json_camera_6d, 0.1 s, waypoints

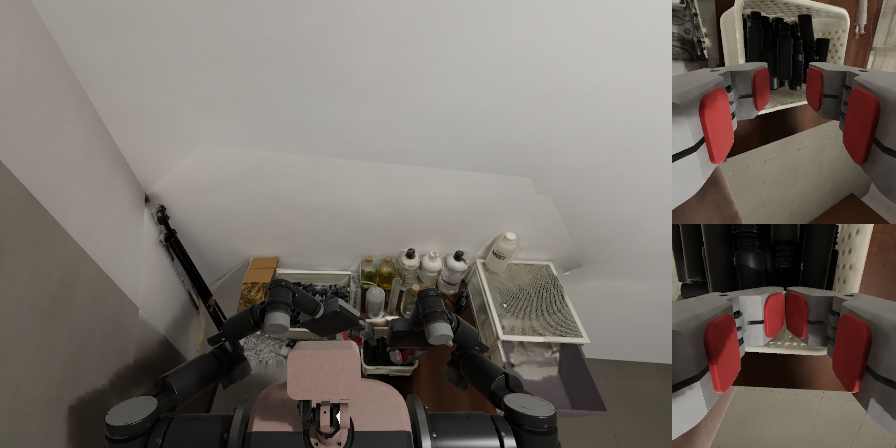R 226 468 1122, -2 69 73, 100 1 1, 12. L 102 390 1074, 58 55 60, 81 -38 -44, 40. Camera 1223, -2 -69 -73
{"right": {"position": [0.226, 0.468, 1.122], "rotation": [0.001, -0.728, 0.686, 1.000, 0.014, 0.014], "gripper": 0.012}, "left": {"position": [0.102, 0.390, 1.074], "rotation": [0.012, -0.742, 0.670, 0.814, -0.382, -0.437], "gripper": 0.040}}

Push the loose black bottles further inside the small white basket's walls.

{"right": {"position": [0.225, 0.458, 1.119], "rotation": [-0.008, -0.722, 0.691, 1.000, 0.011, 0.022], "gripper": 0.012}, "left": {"position": [0.101, 0.390, 1.074], "rotation": [0.011, -0.738, 0.675, 0.814, -0.385, -0.434], "gripper": 0.038}}
